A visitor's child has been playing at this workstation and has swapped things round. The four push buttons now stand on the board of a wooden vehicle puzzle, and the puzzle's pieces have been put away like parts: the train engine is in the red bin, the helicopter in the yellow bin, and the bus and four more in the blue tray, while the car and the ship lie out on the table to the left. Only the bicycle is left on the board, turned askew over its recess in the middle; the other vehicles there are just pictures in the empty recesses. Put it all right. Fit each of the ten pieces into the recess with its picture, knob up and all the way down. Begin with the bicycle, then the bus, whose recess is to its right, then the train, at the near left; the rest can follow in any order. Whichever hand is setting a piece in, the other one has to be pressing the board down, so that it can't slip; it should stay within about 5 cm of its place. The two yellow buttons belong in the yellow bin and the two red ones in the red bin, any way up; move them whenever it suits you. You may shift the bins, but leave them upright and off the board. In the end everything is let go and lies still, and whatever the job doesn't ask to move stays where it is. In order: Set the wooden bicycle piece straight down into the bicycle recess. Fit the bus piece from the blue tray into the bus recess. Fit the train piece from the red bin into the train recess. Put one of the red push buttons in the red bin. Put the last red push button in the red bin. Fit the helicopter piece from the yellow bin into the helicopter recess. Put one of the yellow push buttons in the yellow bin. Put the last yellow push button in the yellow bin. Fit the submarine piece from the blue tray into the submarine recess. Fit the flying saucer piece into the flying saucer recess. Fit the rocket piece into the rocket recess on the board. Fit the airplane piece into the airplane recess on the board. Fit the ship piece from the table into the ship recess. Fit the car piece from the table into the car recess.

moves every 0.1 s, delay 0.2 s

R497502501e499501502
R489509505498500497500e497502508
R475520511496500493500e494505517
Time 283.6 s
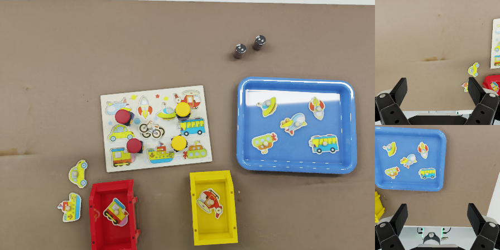C582 R615640278498600492600502500088e605583166 L384644278499600494600500497088e395584164

R458533518495499489500e489509528
R442546525494499485500e485514538
R427556530495498482500e481519548
R414563532496498481500e479525555
R403568530498497482500e477531559
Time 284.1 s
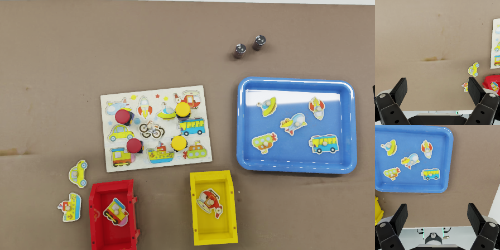C582 R599652282510598486600490502088e601586173 L384644278499600494600500497088e395584164

R393570526501497484500e477537561
R385570520504497488500e477541560
R377567512506497493500e477545557
R372561504508499498500e478548553
R371552496509501504500e480550549
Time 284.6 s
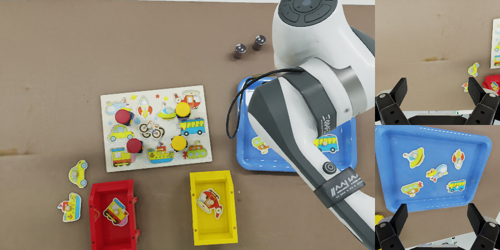C582 R557680286532594487595469508088e592597191 L384644278499600494600500497088e395584164

R372541490510504509500e481550544
R377529486509506513500e484550539
R386517485508509516500e486549535
R397507486506512518500e489547530
R410499488504514520500e491543526
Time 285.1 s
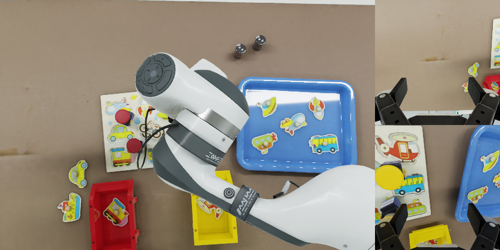C582 R513695279527596498596473505088e585611204 L384644278499600494600500497088e395584164

R425494492502514519500e494539522
R440491496500514517500e496534518
R455491500499512515500e498528515
R470493503499509511500e499521511
R483496505499506507500e501514507
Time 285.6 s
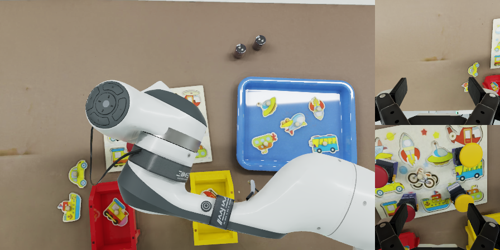C582 R481694271506600500599494489088e581623212 L384644278499600494600500497088e395584164

R491497505500504505500
R494497505500503503500
R495497504501502503500
R495497504
R496498504
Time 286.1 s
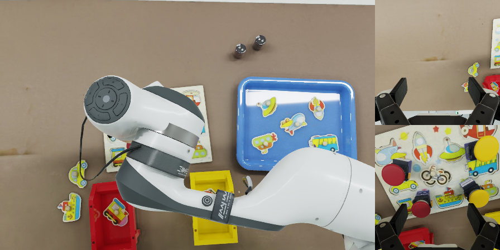C582 R478694271502600499599498486088e581627214 L384644278499600494600500497088e395584164

R497499503
R498500502
hold
hold
hold
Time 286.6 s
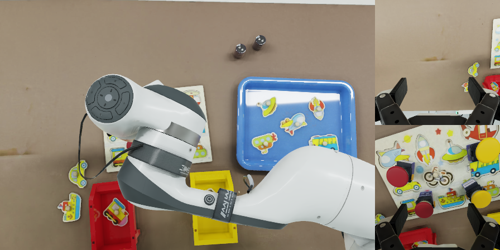C582 R477693272499600500599500484088e581627214 L384644278499600494600500497088e395584164

hold
hold
R500500502497504502475 L509507498500499498493
R500500503494509506475 L519514496500499496493
R500500505491513509460 L530523493501498494485
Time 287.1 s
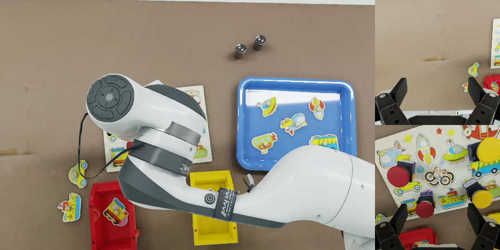C582 R477693272499600500599501483087e582628215 L384644278499600494600500497087e395584164

R499501503489515512466 L539528491502497492491
R500502504489512511468 L543529488502496491484
R499502504491508508480 L544527484502496490491
R498507500493504505493 L544525481503495490483
R496511497495502503500 L543524480503495490491
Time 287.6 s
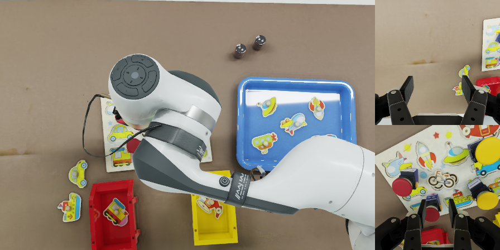C582 R478694277488599494594509468031e586630217 L395654278507600493600492499064e396584162

R495509494496501502500 L543525480503495490483
R496506494496501502500 L543525480503496490491
R497502494497500501500 L543525481503496491484
R498500494 L543525481503495491491
R498505494 L543524481503495491483
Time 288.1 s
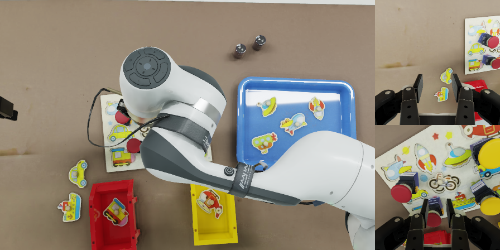C582 R477697278486599492594510466030e587633218 L410665274519598496598481502046e396583158

R498512494 L542524481503495490491
R498518495 L542524481503495490483
R498524495 L541523481502495490492
R498526494 L541523482502495491483
R499526494 L541523482503496491491
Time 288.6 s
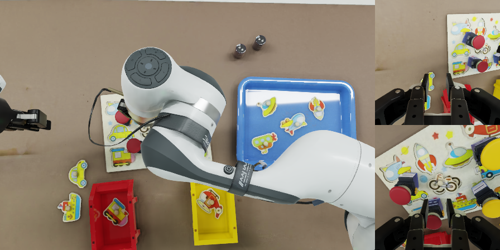C582 R477699278486599491593510466030e587634218 L423676271528596499596472505025e397583156

R499525494 L541523483503496491483
R500524495 L541523483503496491491
R501517496 L537520484503497492489
R502511497 L532517486503498494500
R502506498 L527515488503499496500
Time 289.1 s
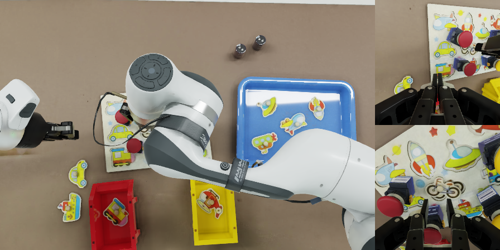C582 R476708277485598489593511466030e587637220 L439687267538592502592461510003e398583156

R502503498 L524513491502500497500
R502503499 L519515493502500497500
R503503498 L515519495
R503503499 L510525498
R503502500 L507531499
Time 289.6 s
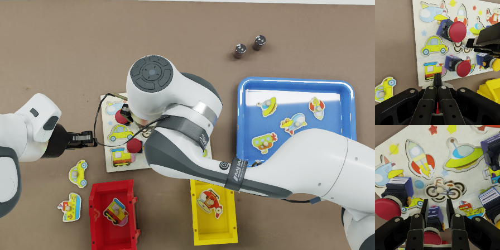C582 R476709276485598488593511466030e587638220 L447693263541591504590459511001e400583156

R503503501 L505535500
R503504501 L505537501
R503503501 L505528501
R503504501 L505525501
R503504501 L505521502
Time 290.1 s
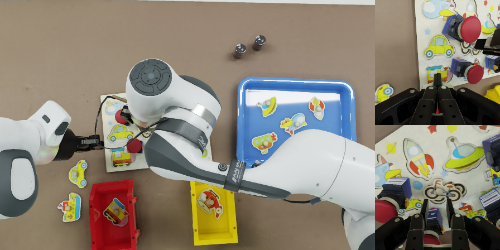C582 R476711276485598489594510467030e587638220 L448704263542591504590458511001e401584161

R502504501 L505519501
R502503501 L504514501
R501504500 L504509501
R501506500 L504504501
R501505500 L505501501
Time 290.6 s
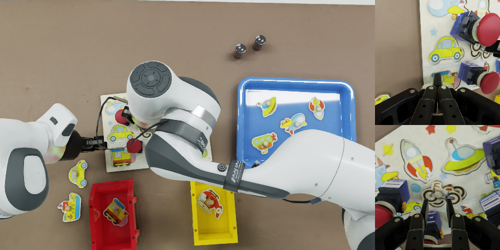C582 R476713276486598490594510467030e587638220 L448711263541591504590458511001e403585165

R501503500 L505500501
L505503501
L504505500
L502508500
L500510500
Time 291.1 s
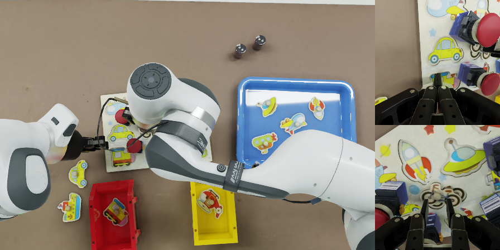C582 R477714276486599490594510467030e587638220 L449711263542591505590458511001e403585166

L500510500
L500510500
L500507500
L501505500
L501502500
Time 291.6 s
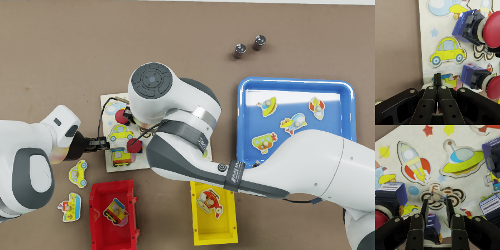C582 R477714276486599490594510466030e588638220 L449714263542591505590457510001e404586168

hold
hold
hold
hold
hold
hold
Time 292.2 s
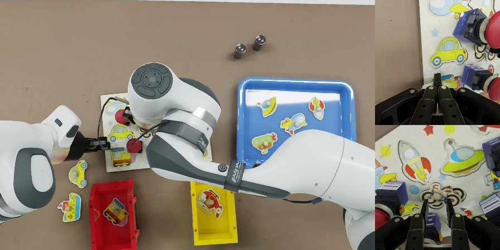C582 R477714276486598490594510467030e588638220 L449715263542590505590457510001e404586168

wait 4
R500503501 L499502500
R500505501 L500503500
R500508502500500500492 L500505500
R500509502500500500492 L500505501
R500507502500501500493 L500505501
R499505502 L500505501
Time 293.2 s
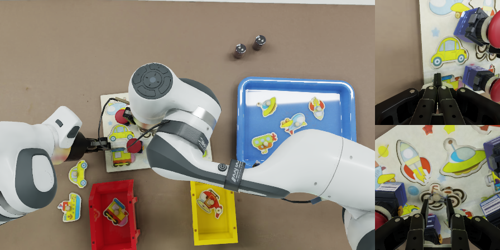C582 R477715276486598490594510467026e588639220 L449716263542590505590457510001e404586169

R499503503 L500505501
R499501503 L501504502
R499501503 L501503501
R499501503 L501501502
R500501503501500500478 L501503502
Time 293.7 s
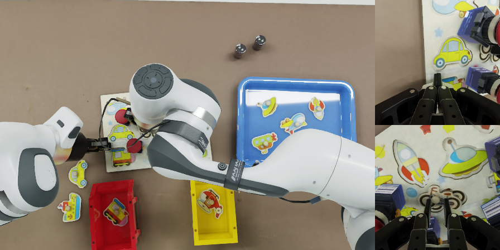C582 R477716276486598489594510466022e588640221 L449718263542591505590457510001e405587170

R500501502501500500478 L501505502
R500501502501500500479 L501507502
R500500501500500500488 L501510501
R501500501500499499488 L501513501
R501500500500499499488 L500514501
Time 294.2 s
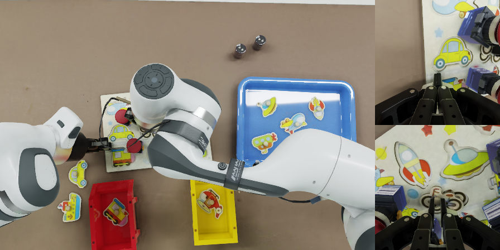C582 R477717277485598490593511466012e588640221 L449718263543590506590457510001e405587170

L500514500
L500514500
L500514500
L500514500
L500514500
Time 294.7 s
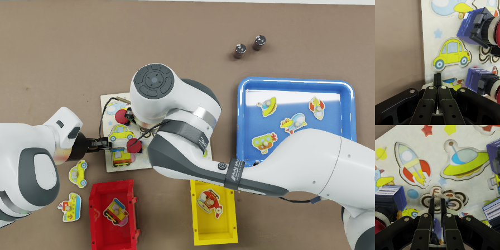C582 R477717277485598490593511466012e588640221 L449718264544590506589456510001e405587170

L500514500
L500514500
L500514500
L500514500
L500514500
L500514500
L500514500
L500514500
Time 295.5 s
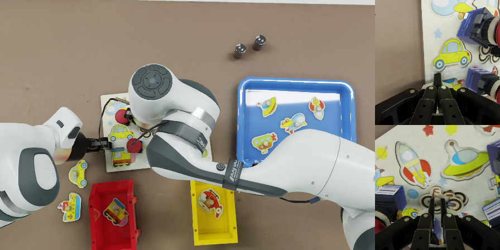C582 R477717277486599490594510467012e587640220 L449718264544590506589456510001e405587170

L500514500
L500514500
L500514500
L500514500
L500514500
R500497499 L500514500
R500494499 L500514500
R499491499 L500514500
R499489499 L500514500
R498489498 L500514500
R497489498 L500514500
R496491497500493502490 L500514500
R496492496500485502490 L500514500
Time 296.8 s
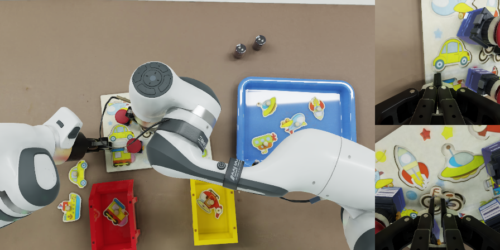C582 R478716277487599490594509466012e587639220 L449718264544590506589456510001e405587170

R496493495499479502490 L500514500
R496493494499477502490 L500514500
R494493494498476502490 L500514500
R493495494498476502490 L500514500
R492496494498476503490 L500514500
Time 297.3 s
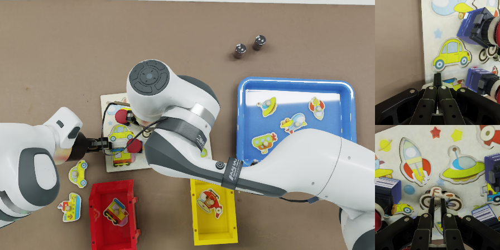C582 R479715277490599488599508487012e586639220 L449718264544590506589456510001e405587170

R491498494497476503490 L500514500
R491501495497482503490 L500514500
R491504496497488503490 L500514500
R491507498498494504490 L500514500
R492509499498497504490 L500514500
